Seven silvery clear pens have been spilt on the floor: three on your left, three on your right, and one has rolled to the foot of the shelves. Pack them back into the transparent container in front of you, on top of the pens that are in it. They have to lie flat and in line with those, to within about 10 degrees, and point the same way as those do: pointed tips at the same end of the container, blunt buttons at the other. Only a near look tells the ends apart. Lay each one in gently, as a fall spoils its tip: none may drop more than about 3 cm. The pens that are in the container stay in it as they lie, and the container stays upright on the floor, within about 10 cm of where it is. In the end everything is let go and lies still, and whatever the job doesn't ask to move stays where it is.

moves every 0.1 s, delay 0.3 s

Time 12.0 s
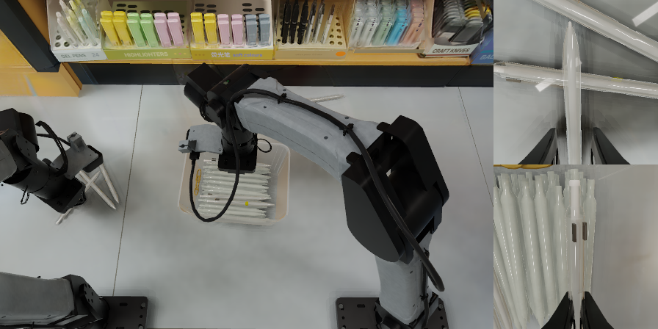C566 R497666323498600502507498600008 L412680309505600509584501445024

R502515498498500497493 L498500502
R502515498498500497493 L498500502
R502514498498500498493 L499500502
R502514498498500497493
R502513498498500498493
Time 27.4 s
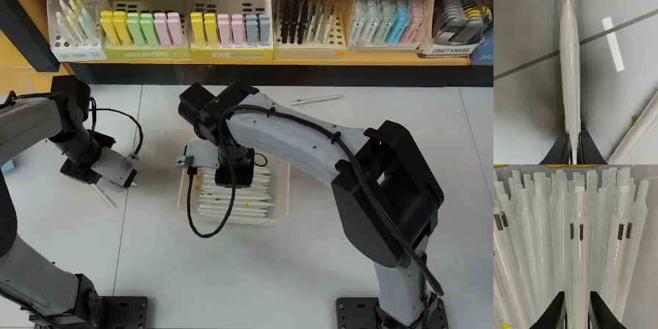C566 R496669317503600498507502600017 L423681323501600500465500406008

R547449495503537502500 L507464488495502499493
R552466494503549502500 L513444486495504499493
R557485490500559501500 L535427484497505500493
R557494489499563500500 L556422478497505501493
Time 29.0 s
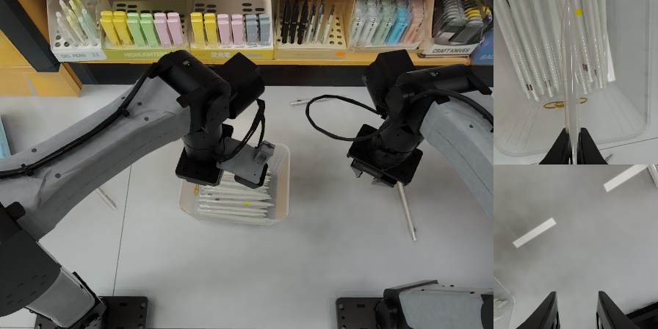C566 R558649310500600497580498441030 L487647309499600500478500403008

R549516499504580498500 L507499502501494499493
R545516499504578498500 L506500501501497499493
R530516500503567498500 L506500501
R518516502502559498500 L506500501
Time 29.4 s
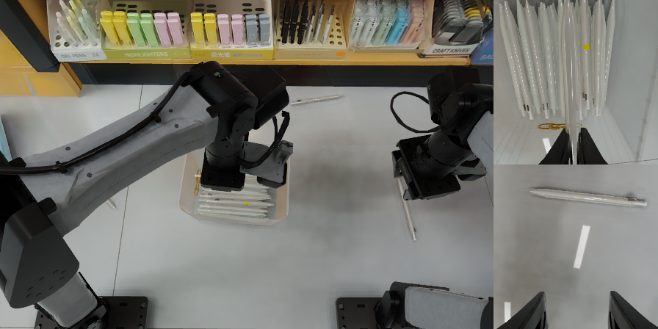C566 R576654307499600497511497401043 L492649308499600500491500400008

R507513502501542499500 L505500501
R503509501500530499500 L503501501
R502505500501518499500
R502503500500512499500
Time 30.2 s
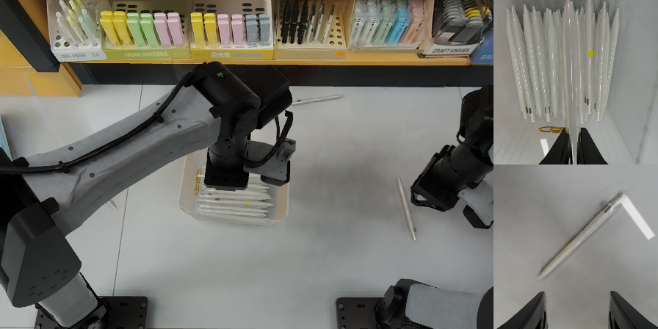C566 R586661306499600499434499425043 L494649308500600501493501400008

R501500498
R501500498
hold
R502499500
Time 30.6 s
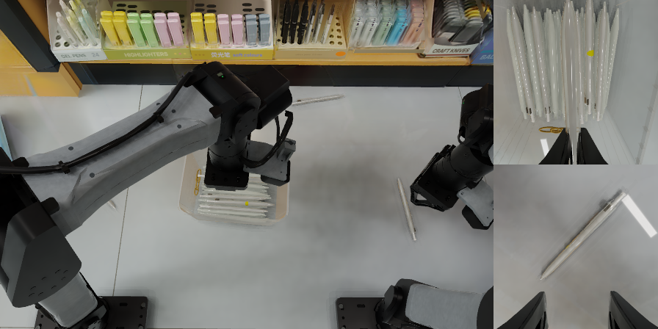C566 R586661306499600499432499427043 L494649308500600501493501400008

R502499500
R502499500
hold
hold
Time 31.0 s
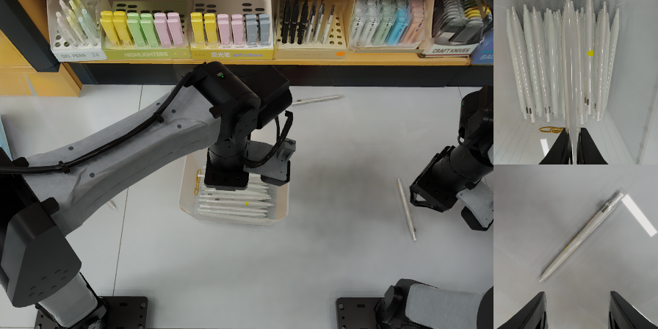C566 R586661306499600499431499427043 L494649308500600501493501400008

hold
hold
hold
R502509504501500499500 L503509502501500499493
R503518508503500499500 L506518504502500498493
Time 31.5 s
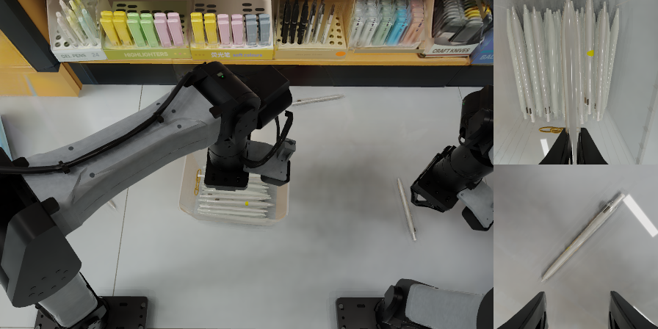C566 R586661306500600500431499427043 L494649308500600501493501400008

R504534507503500499500 L504534503
R503545506 L502546501
R502542504500500500500 L500542500500500500493
R502533505 L500532501500500500493
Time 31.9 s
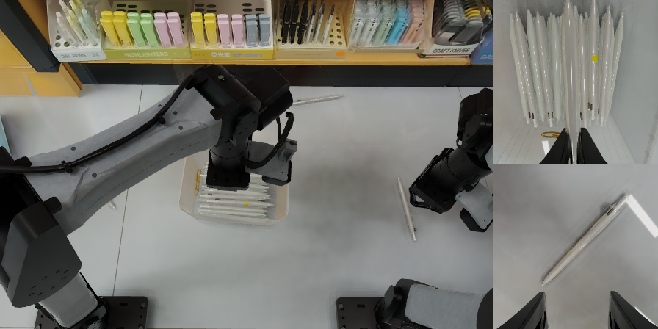C566 R586664306500600501431501428043 L495652309501600502493502400008

R502520508502499500500 L501519501
R502514506 L500513500
R501512504 L499511499
R500512502 L499510500
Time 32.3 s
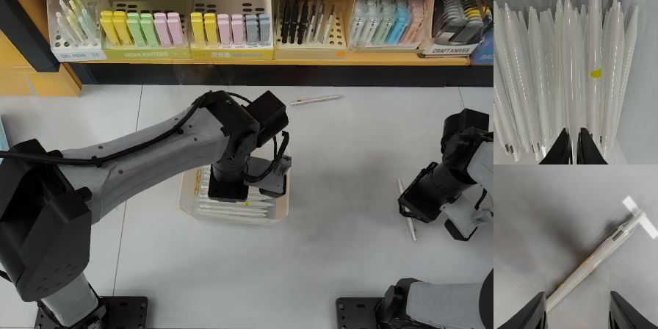C566 R586676304500600499431499428043 L494664308499600500493500400008

R499511500 L499509499
R499510499498499501500 L498509498
R499507500 L497508497
R499505500 L497506497
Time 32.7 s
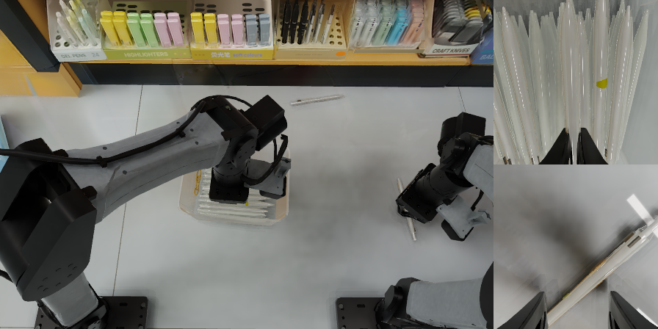C566 R587679305500600501430501428043 L494666309501600502493502400008

R499504500 L497505497
R499504500 L497504497
R499504500 L497503497
R499503500 L498502498
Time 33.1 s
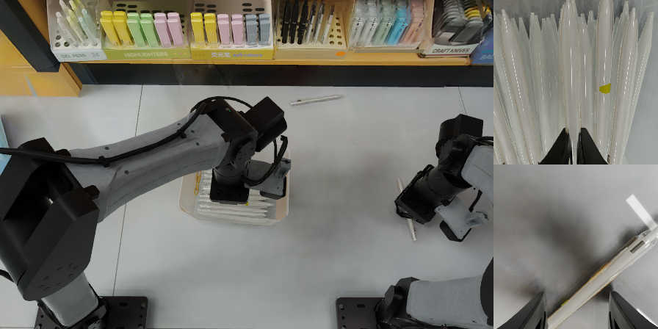C566 R587680305500600501430501428043 L494667309501600502493502400008

hold
hold
hold
hold
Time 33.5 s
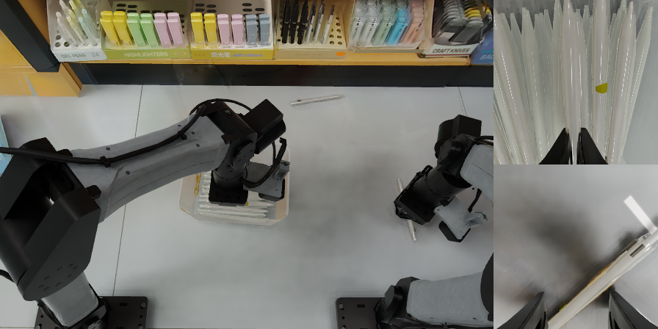C566 R587681305500600499431499428043 L494669308500600501493501400008

R499500501500500500460 L500499501499500500514
R499500501500500500460 L500499501499500500510
R499500499500500500480 L500499500499500500507
R500500499500500500494
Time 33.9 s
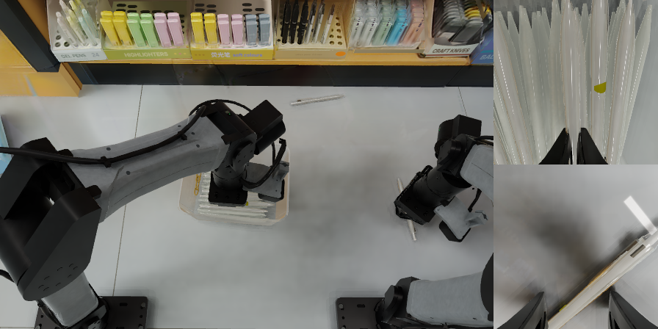C566 R587681305500600499431500428032 L493669308500600501493501400008

R500500499500500500494
R500500500500500500494
hold
R498494495498500501494 L499492498499500501500
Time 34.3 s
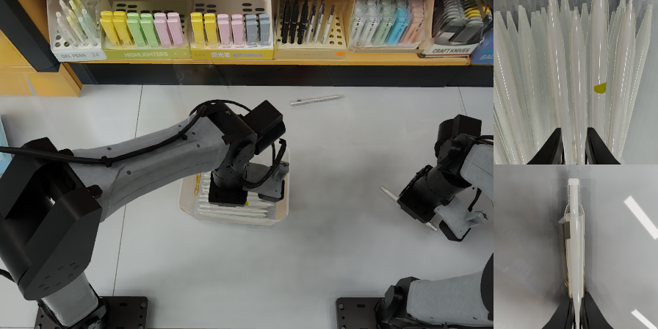C566 R587681305500600499431499428007 L493669308500600501493501400017

R497489491496500502494 L496485496498500502500
R494469489495499502494 L489465496498499503500
R491449491496497502494 L482447497498497502500
R479433498499483501494 L461442501500499500500
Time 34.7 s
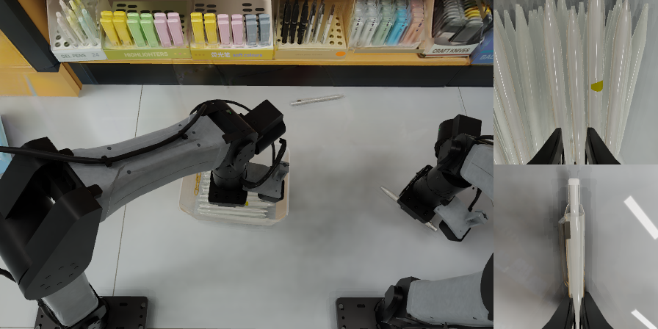C566 R586681305500600499431499428007 L493668308499600500493500400017

R465428500499469501494 L439443505502501498500
R451435499498449501494 L418461505502507499500
R448442499497437501494 L411480503501513500500
R447461500498428500494 L410496500499516502508
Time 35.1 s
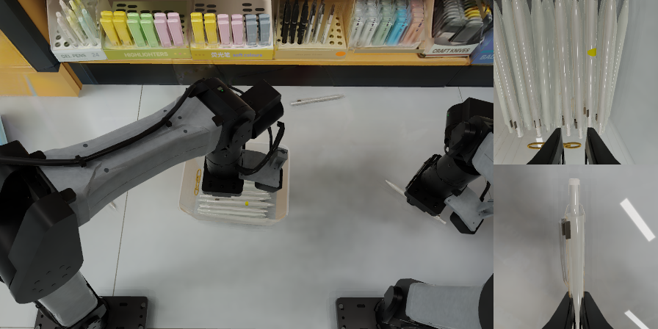C566 R583667306500600499437499422007 L489655309499600499495499400017

R447475502499425500494 L413501502500518501508
R447490502498424500494 L416506506502518500512
R448495504498423499493 L416510508504518500508
R448496507500424500493 L420523508504517500506
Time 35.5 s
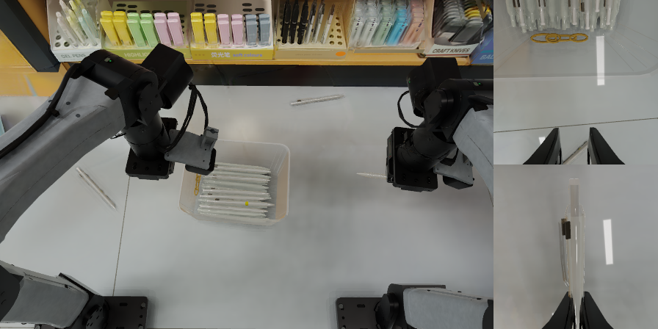C566 R566651311500600501497501400007 L460648313500600500492500400022

R447494509501425501493 L423534508504517501500
R447494510501427501493 L445531504503516501500
R446494511501428501493 L465524503502515501500
R446494510501429501493 L485514503502512501500
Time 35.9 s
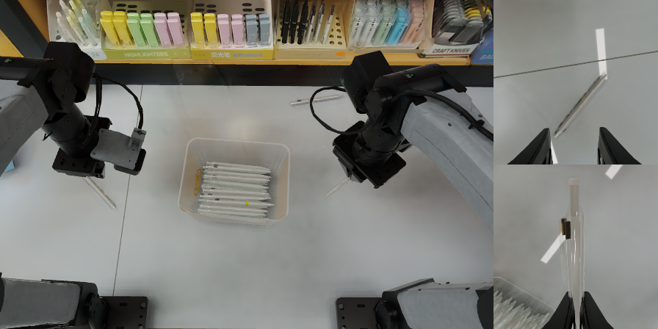C566 R548650312501600498569498427007 L431653314501600499486499401033

R447494509500430501493 L494508500501509501500
R447494509500431501493 L496504498500505501500
R447495508500432501493 L497504496
R447495507500433501493 L497504496
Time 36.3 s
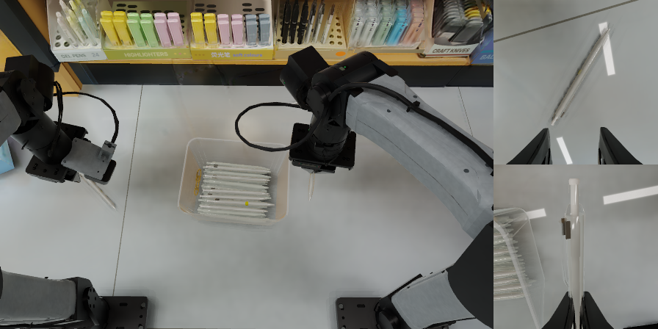C566 R530650316501600498600499492007 L420659315501600500476501403034

R447495507500434501493 L497504496
R452495507500436501493 L497503496
R456495506500438501493 L498502497
R472496503500443500493 L499501498
